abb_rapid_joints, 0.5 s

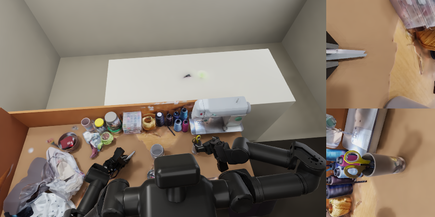R joints 34 -93 -16 -151 71 -26 48, 315 -208 250, 57 20 -80, -36 93 -2, 106. L joints 26 46 -2 -111 15 27 -30, 331 282 25, 47 -47 -74, -71 -71 0, 19. Camera -94 38 1325, 53 -2 -85, -8 -100 -2
T_ROB_R: MoveAbsJ [33.6,-93.3,-16.3,-150.6,71.0,-25.5,47.9], vmax, fine, tool0;
T_ROB_R: g_MoveTo 106.2;
T_ROB_L: MoveAbsJ [26.1,45.5,-1.9,-111.3,14.7,26.7,-30.4], vmax, fine, tool0;
T_ROB_L: g_MoveTo 18.9;

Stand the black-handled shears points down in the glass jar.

T_ROB_R: g_MoveTo 106.6;
T_ROB_L: MoveAbsJ [32.9,47.8,4.8,-115.8,17.2,27.2,-31.2], vmax, fine, tool0;
T_ROB_L: g_MoveTo 82.9;
